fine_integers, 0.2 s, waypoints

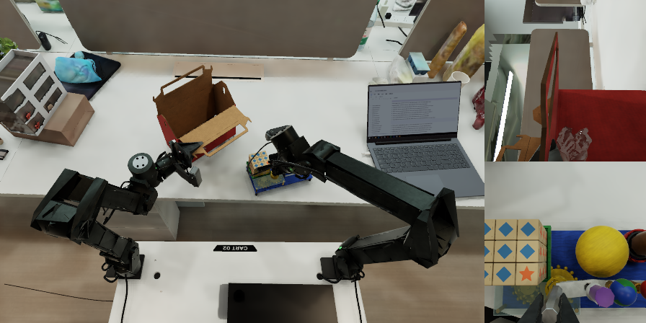R 276 -116 135, 52 16 -84, 29 -96 0, 12. L 318 122 163, 66 -75 1, 2 0 -100, 3. Camera -177 4 869, 53 -1 -85, 0 -100 2
27601,-11551,13463,-29043,-4298,-8635,1203,31797,12152,16321,-6652,17874,-18060,252

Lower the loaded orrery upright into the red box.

27698,-11546,14056,-28992,-4393,-8736,0,31804,12148,16310,-6635,17872,-18055,0
